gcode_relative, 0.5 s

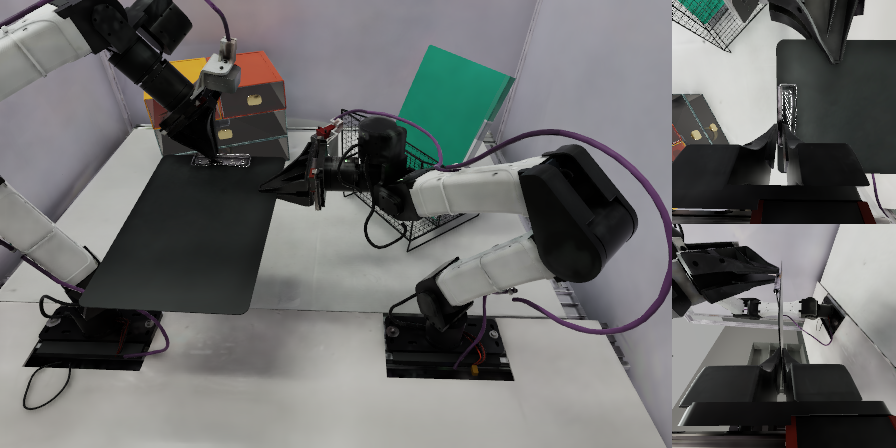R 103 -6 249, 4 100 -2, 11 -2 -99, 2. L 175 97 275, 6 -62 -78, -99 3 -10, 6. Camera -437 -137 637, 76 3 -65, 4 -100 0

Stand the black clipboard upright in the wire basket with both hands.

T1 G91 G1 X4.1 Y-19.7 Z45.5 A-0.9 B-14.7 C-7.6 S0.0
T2 G91 G1 X8.5 Y-26.8 Z60.7 A-0.6 B-14.5 C-7.4 S0.0
